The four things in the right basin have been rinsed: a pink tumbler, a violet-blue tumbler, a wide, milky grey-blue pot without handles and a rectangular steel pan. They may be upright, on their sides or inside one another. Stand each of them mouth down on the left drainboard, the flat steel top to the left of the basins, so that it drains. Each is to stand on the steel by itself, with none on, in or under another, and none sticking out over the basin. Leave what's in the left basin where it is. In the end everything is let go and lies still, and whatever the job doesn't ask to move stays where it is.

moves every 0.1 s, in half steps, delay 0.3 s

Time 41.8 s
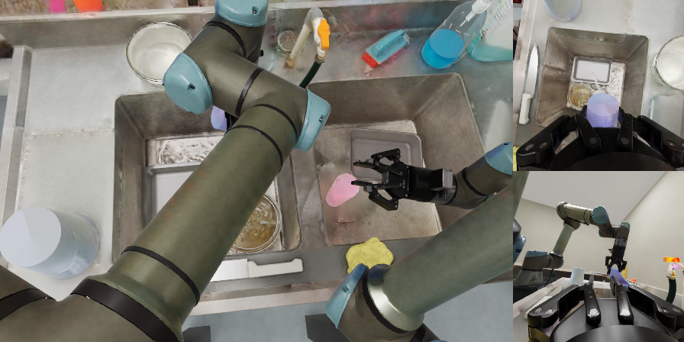C571 R560682310404475509512486598037 L493683341491599493480505598063

L317498530483492540490
L343492518482494533490
L340490520482494533490
L426498505491498514490
L481502502
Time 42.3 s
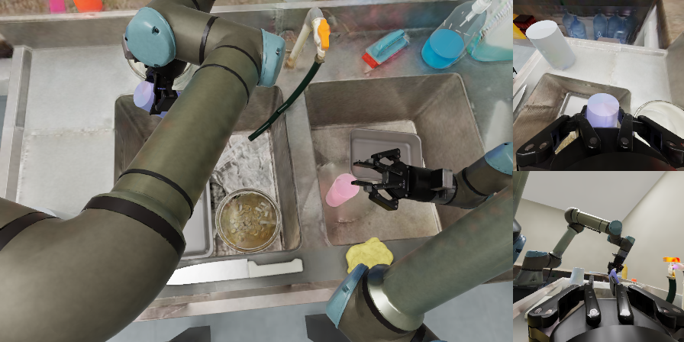C571 R560682310404475509512486598037 L444684353454586479468506594063

L497504500
L499504498
L499504498
L499504498
hold
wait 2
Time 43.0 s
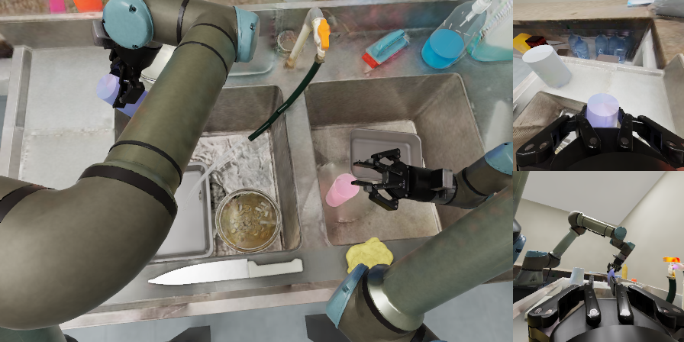C571 R560682310404475509512486598037 L429683355446580473465508593063

L474502512500500507490
L408508544498500521490
L321512582496500541490
L254516603493502553490
L234516595489504556490
L261516575489504548490
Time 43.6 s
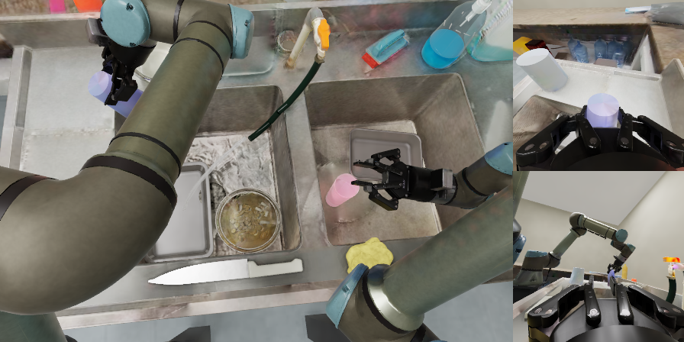C571 R560682310404475509512486598037 L420684360440575473465506593063

L337512546490504533490
L423506521496502515490
L481500504
hold
hold
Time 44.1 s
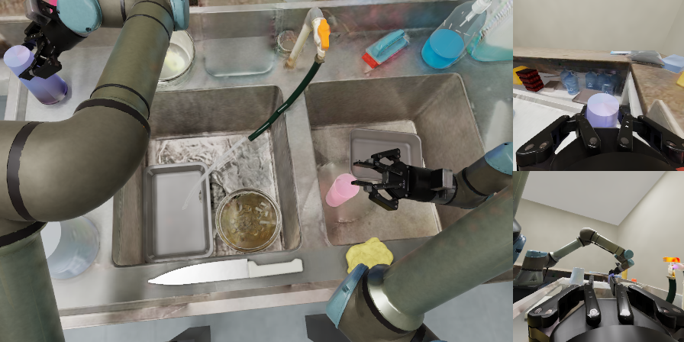C571 R560682310404475509512486598037 L371687376417548470466501594063

hold
hold
hold
hold
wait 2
L501506502
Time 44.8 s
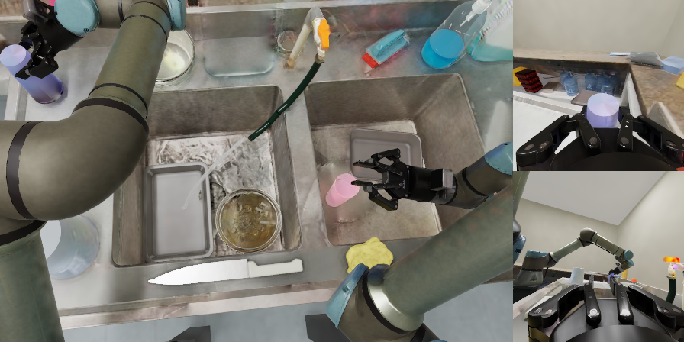C571 R560682310404475509512486598037 L370687377417547470466500594063

L503512500498500501490
L504516502
L504520502
L502516503
L501514502
L501510502
L503508500
L501506502500500503525
L501504502500500503525
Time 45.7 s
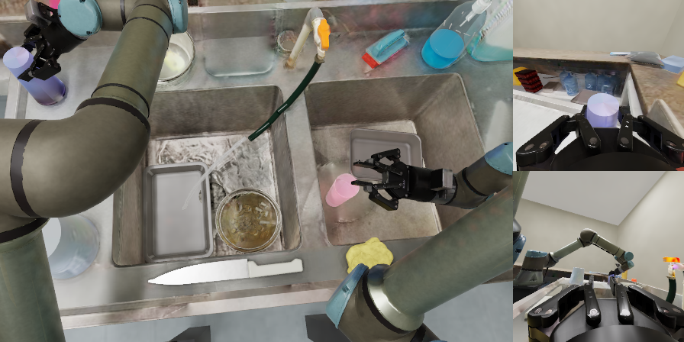C571 R560682310404475509512486598037 L370689377417547470466500594063

L501504502500500503525
L501502502500500500520
L507498502500500500507
L510492503
L514486505
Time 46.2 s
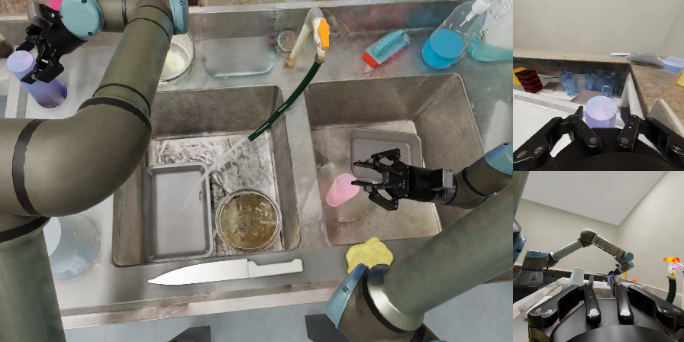C571 R560682310404475509512486598037 L370690377416546470466500594080

L516482505
L518478507
L518478507
L518476507
L518476507
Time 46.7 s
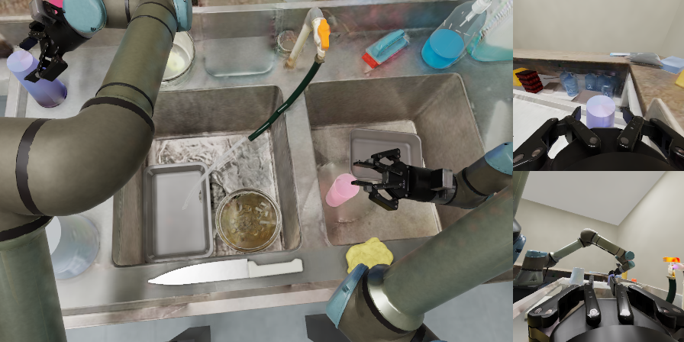C571 R560682310404475509512486598037 L373688378416546470466500594088

L518478507
L515480506
L510488503
L503492500
L500496500
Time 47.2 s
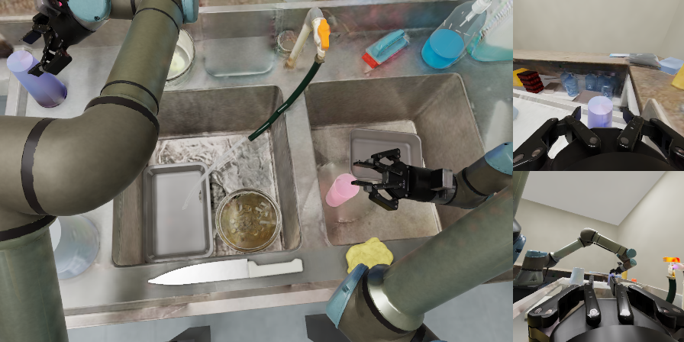C571 R560682310404475509512486598037 L377684379416546470466500594088

L500496500
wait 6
R498504497502498499500
R496514491508494494500
R492532483516488488500
R492550479526482481500
R492568476532474473500
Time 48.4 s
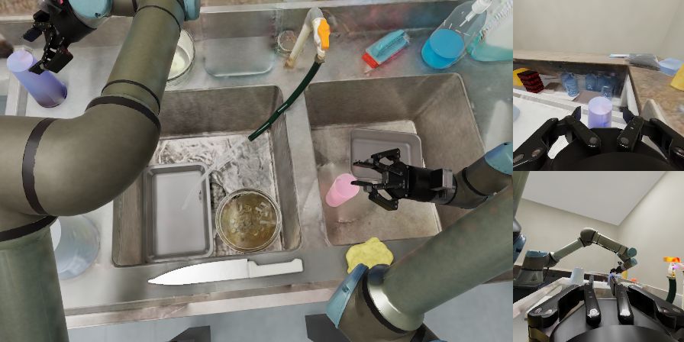C571 R560682310404475508512486598037 L377683379416546470466500594088

R498584477539468468500
R504598479542464463500
R515606486546462461500
R525612496547460457500
R538612511549460455500
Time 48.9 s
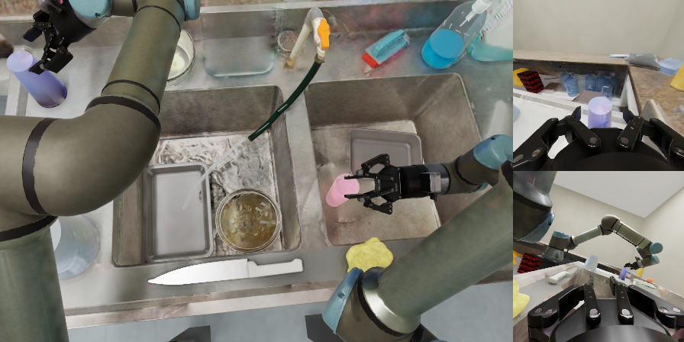C571 R558696305401494487490464593037 L377683379416546470466500594088

R546608525548460454500
R552600539546462455500
R555588549542464456500
R555574556540470460500
R552558559535474464500
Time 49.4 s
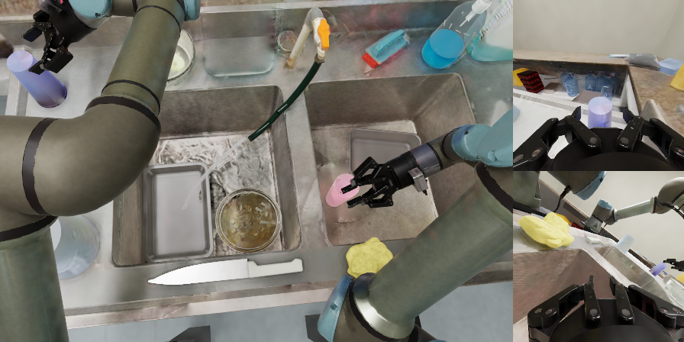C571 R565721306414536463448444565037 L377683379416546470466500594088

R544542555530478470500
R535528546523484478500
R522514529515490486500
R511506514505496494500
R504500505
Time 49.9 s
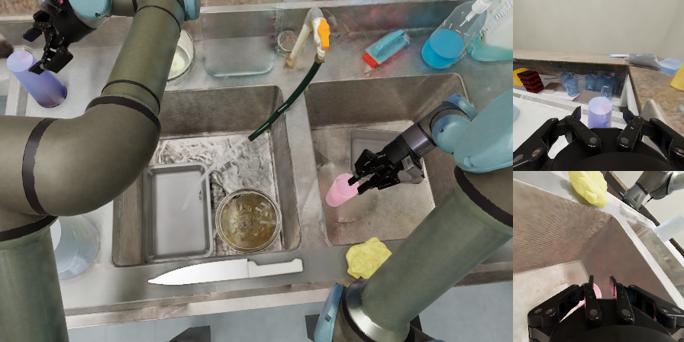C571 R576736318438568461422449536037 L377683379416546470466500594088

hold
hold
hold
R502510496504492495500
R508532494512470479500
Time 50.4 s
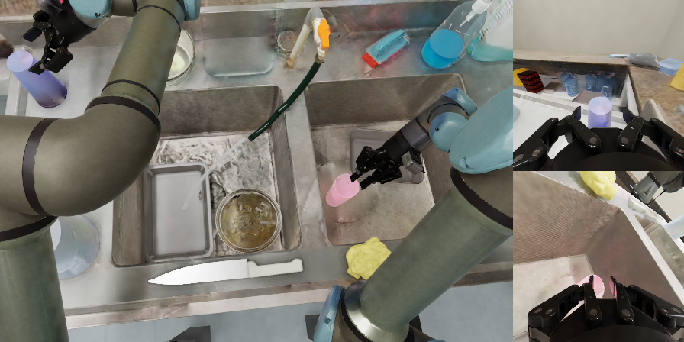C571 R578737321442572462419451531037 L377683379416546470466500594088

R516558495521442462500
R526564508527422447500
R531554524529420443500
R528532534527430447500
R519514528520454463500
R508502514510478483500
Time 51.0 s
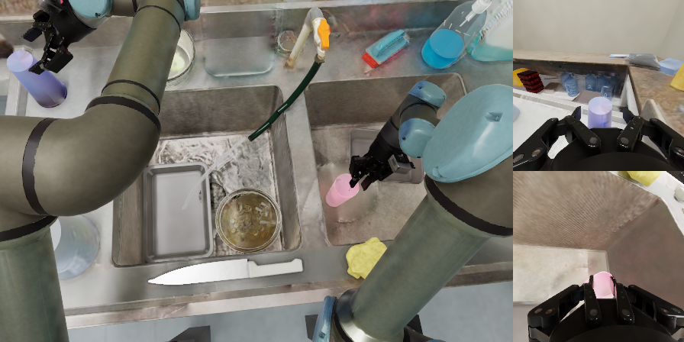C571 R582747322477588458404472494037 L377683379416546470466500594088

R502500503502494496500
R499500498
hold
hold
hold
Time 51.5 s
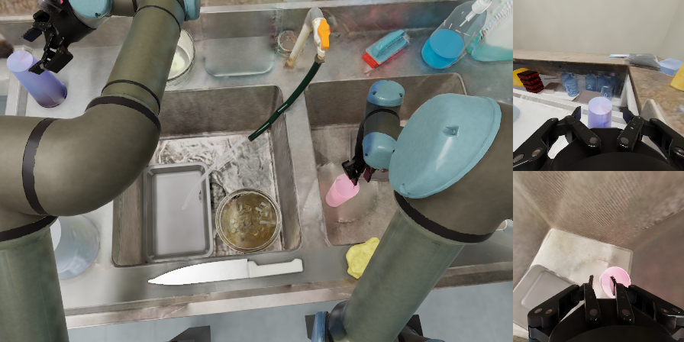C571 R585749326506594466406494466037 L377683379416546470466500594088

R500508500
R500516500
R499524498
R499524498
R499518498
R499518498
R499518498
R499518498
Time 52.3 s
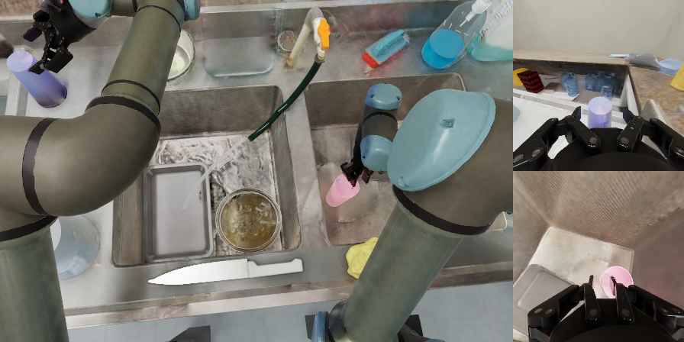C571 R585753326506594466406494466037 L377683379416546470466500594088

R499516498
R499516498
R500514500
R500508500
hold
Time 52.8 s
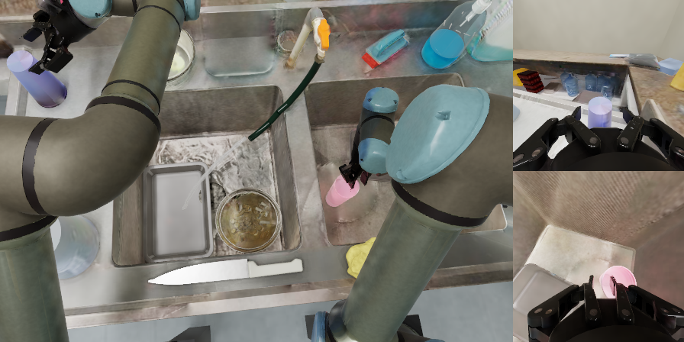C571 R585757326506594466406494466037 L377683379416546470466500594088

R500502500500500500464
R500500500500500500464
R500500500500500500465
R500500500500500500480
R500500500500500500493
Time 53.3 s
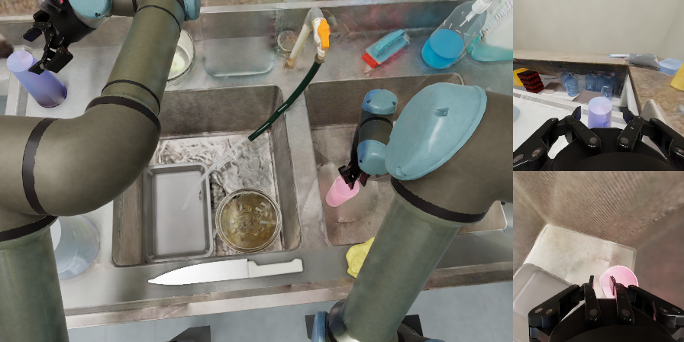C571 R585758325506594466406494466028 L377683379416546470466500594088

R500500500500500500493
R500494500500500500494
R500488500
R500478500
R501474502
R500476500
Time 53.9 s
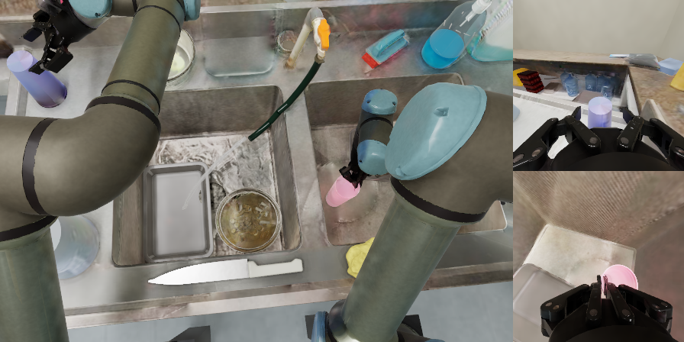C571 R585758325506594466406494466007 L377683379416546470466500594088

R500480500
R500488500
R499492498
R499498498
hold
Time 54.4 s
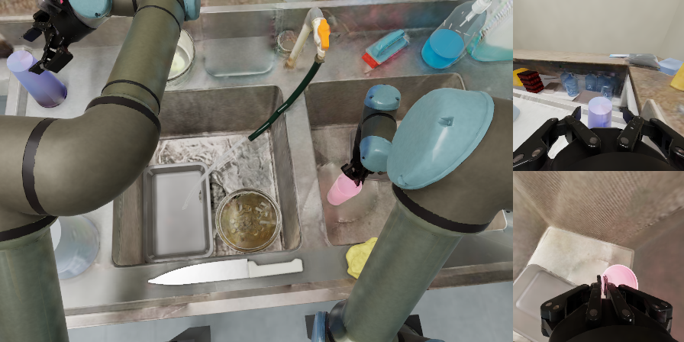C571 R585753326506594466406494466007 L377683379416546470466500594088

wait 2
R499484508503502500494
R496440531511502502494
R489378556522504503494
R481316574534502505494
R473276573539504506494
R465254559545502506494
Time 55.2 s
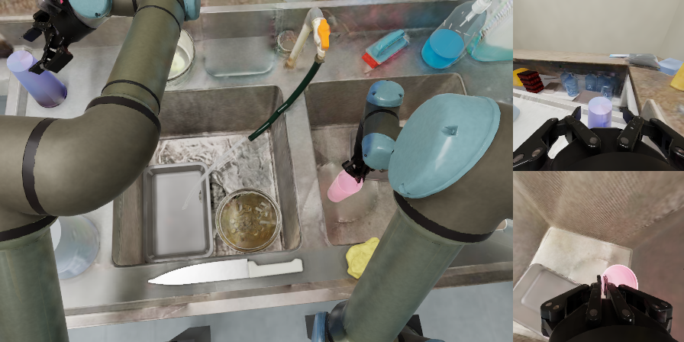C571 R584750327506594467406494467007 L377683379416546470466500594088

R459254538543502507494
R456276515539500506494
R462322499531500504494
R475384494520500503494
R490446497510500503494
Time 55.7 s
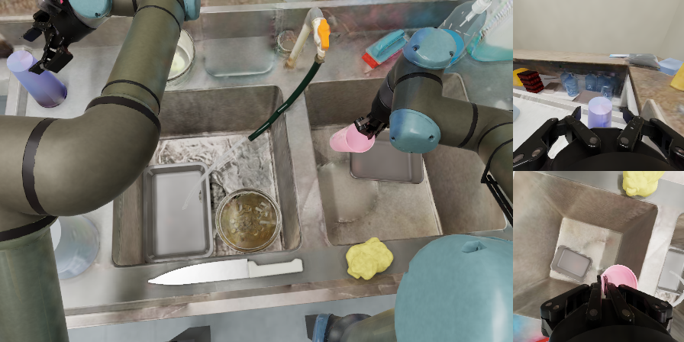C571 R577697341501600500405500468007 L377683379416546470466500594088

R497486500
hold
hold
hold
R487500502504498502494
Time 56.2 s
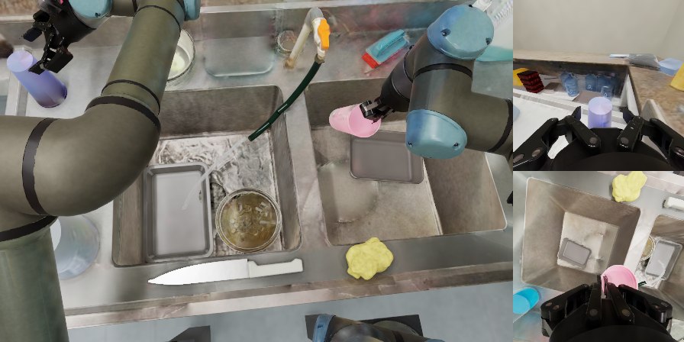C571 R573677340499599511405502468007 L377683379416546470466500594088

R451496505512490509494
R398490507523480518494
R346478501535468526494
R308464487544460535494
R286450466549452538494
R279436439551446541494
R285428414550444540494
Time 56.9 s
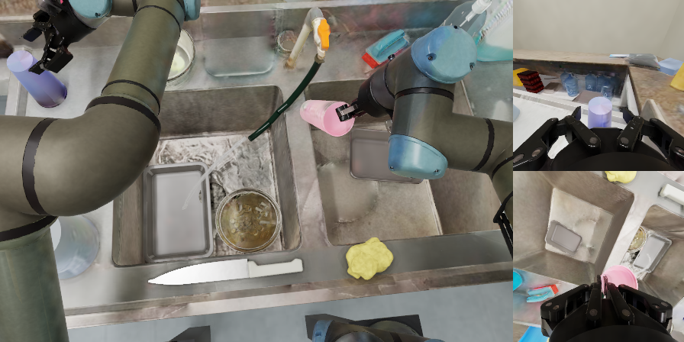C571 R553675341484595526411498455007 L377683379416546470466500594088

R308426394546444538494
R341432389538452531494
R383446401531460524494
R427464430519476516494
R468486467510488507494
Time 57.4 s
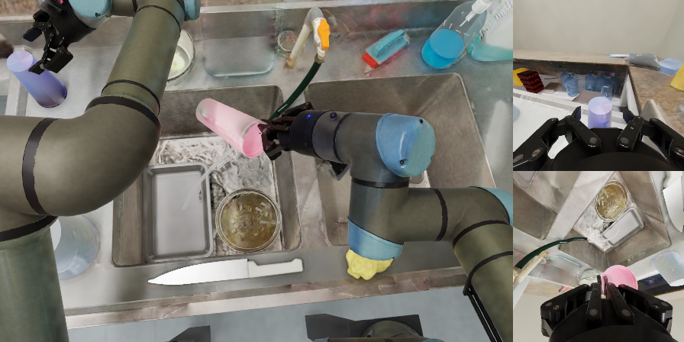C571 R510662327447573543435496425007 L377683379416546470466500594088

R491496492
hold
hold
hold
L505502496496500498500
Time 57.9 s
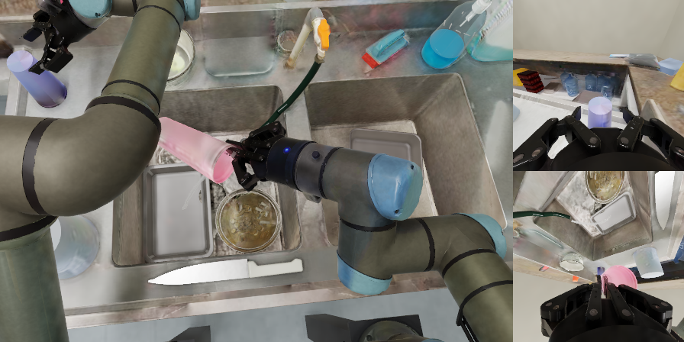C571 R494654313431559541450502414007 L377683379416546470466500594088

L520510483486500491500
L542522466470500480500
L566532445455498467500
L587532427443496458500
L609528408431494449500
L627516397425494444500
L641498388422490436500
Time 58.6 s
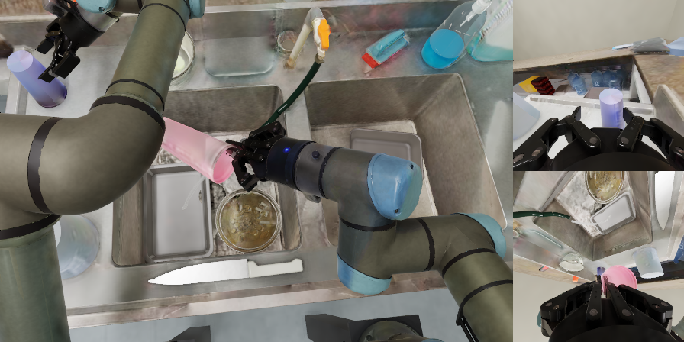C571 R494654313431559541450502413007 L386686372424550460467523592088

L653478384424488432500
L661460388425482431500
L666444395431478432500
L664430409436474435500
L658422424444472439500
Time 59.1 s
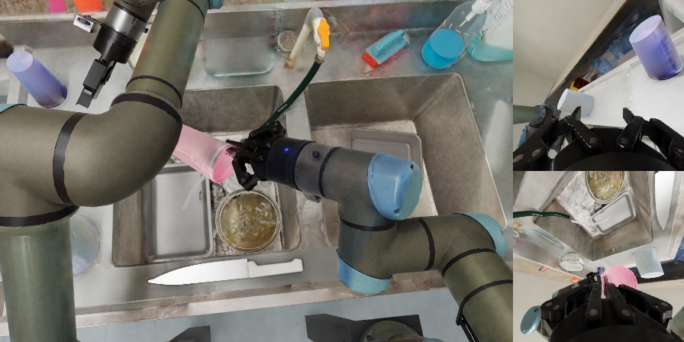C571 R494654313431559541450502413007 L416686348452547426487580559088

L647422442452472446500
L629428458461472454500
L607438472470474463500
L580454483480480473500
L550472490488488484500
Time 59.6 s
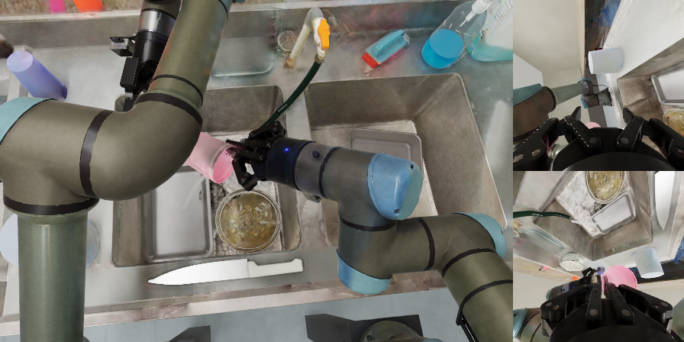C571 R494654313431559541450502413007 L451669330488522403523595519088

L522490496494494492500
L506498498
hold
hold
hold
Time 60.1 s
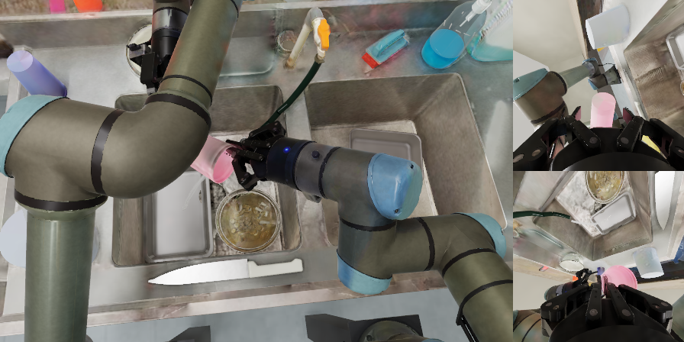C571 R494654313431559541450502413007 L465661327502511401537592511088

hold
L502504496503504500500
L506504491504508499500
L507502482504510499500
L506500478504508499500
L502502476
L501502474
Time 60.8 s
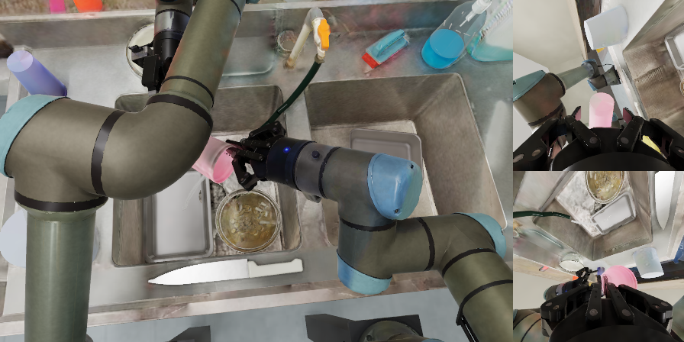C571 R494654313431559541450502413007 L466662326500512401538592511088

L499500476
L501500474
L500500477
L502502479
L502500489
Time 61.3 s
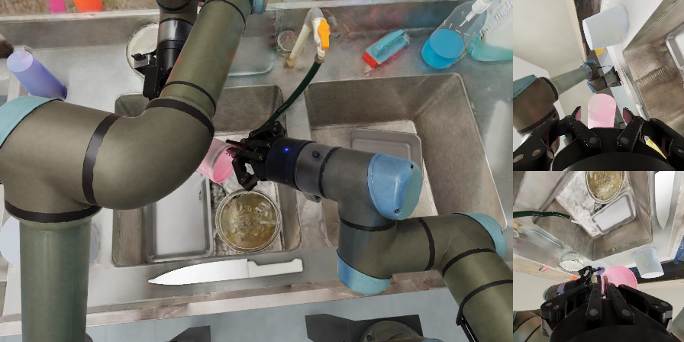C571 R494654313431559541450502413007 L466662320497513401538592511088

L501498494
L500496500500500500460
L500496500500500500460
L500498500500500500460
L500498500500500500460
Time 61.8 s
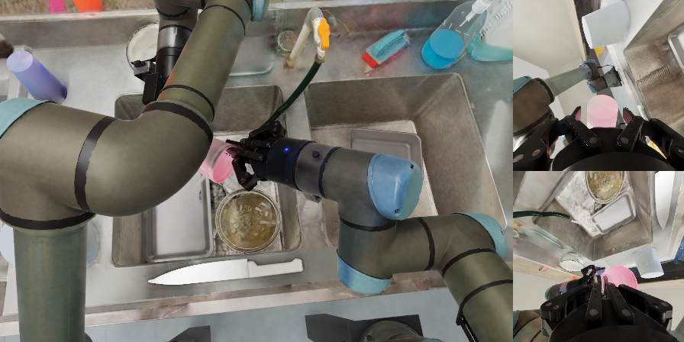C571 R494654313431559541450502413007 L466663317497513401538592511088

L500498500500500500460
L500498500500500500460
R500500500500500500530 L500500500500500500460
R500500500500500500530
R500500500500500500530
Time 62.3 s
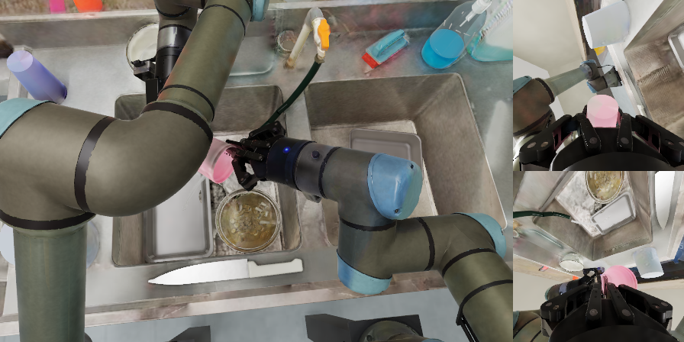C571 R494654313431559541450502413007 L466662317497513401538592511058

R500500500500500500518
R505494496500500500506 L500494500
R509488496 L500490500
R514480492 L500484500
R515476494 L500484500
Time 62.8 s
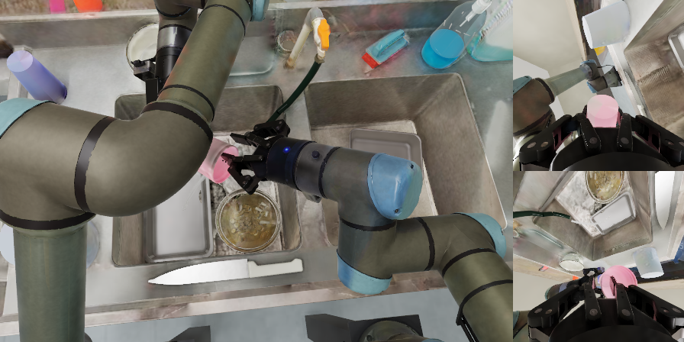C571 R494654313431559541450502413036 L466662317497513401538592511058

R516474491 L500482500
R514474492 L500482500
R514476492 L500482500
R515476494 L500482500
R517476492 L500482500
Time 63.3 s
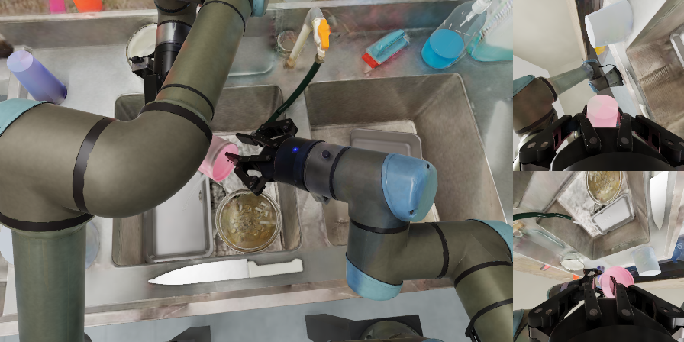C571 R497650311431560541450502413036 L466659317497513401538592511058

R516476491 L500482500
R516476491 L501482502
R514476492 L501482502
R515476494 L500484500
R512478493 L500486500
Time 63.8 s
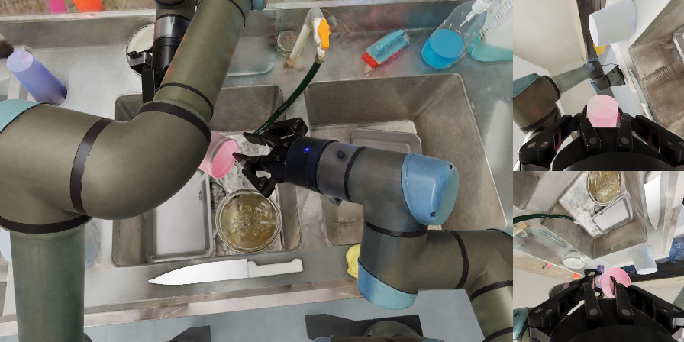C571 R500646310431560541450502413036 L466655317497513401538592511058

R508488497 L500492500
R503494498
hold
hold
hold
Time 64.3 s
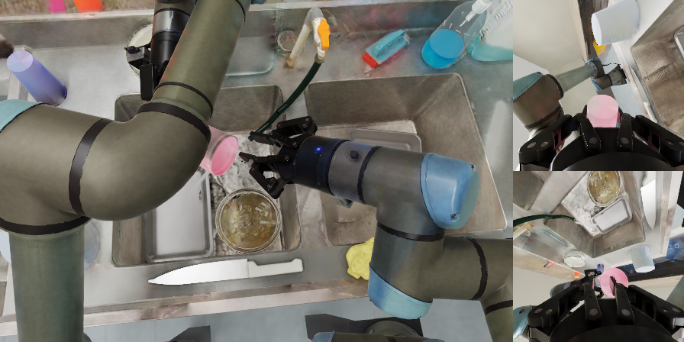C571 R503641308431559541450502413036 L466652317497513401538592511058

hold
L494504502501502502490
L476516508507508510490
L450534520516516521490
L424552535524522532490
L403564551534528542490
L387572570543530550490
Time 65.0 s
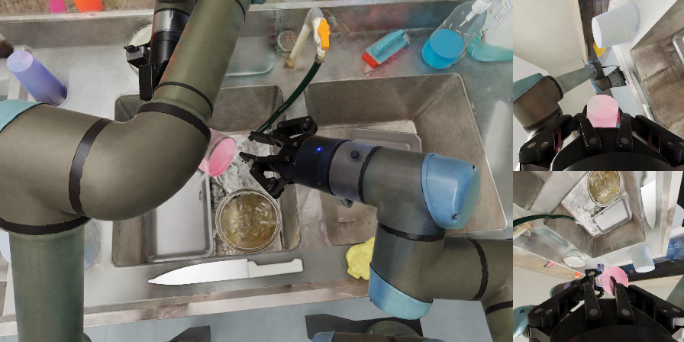C571 R503641308431559541450502413036 L464654318494516401536593513058

L379574589551530557490
L375568604557526559490
L378560617563522560490
L385550624566520558490
L394534622565516553490
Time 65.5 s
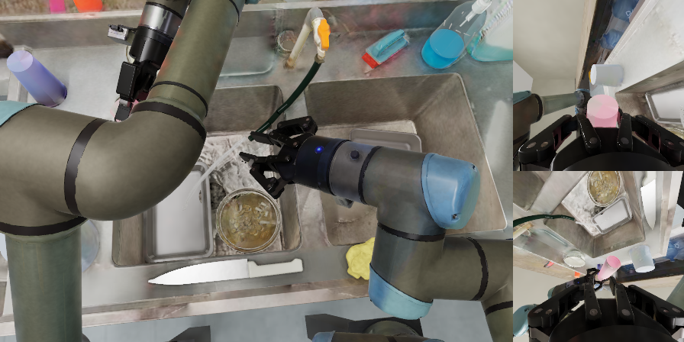C571 R503641308431559541450502413036 L444666330468535412511594533058

L409520616562512549490
L426508598553508540490
L445502577543506530490
L466502548526504518490
L483502520512500509490
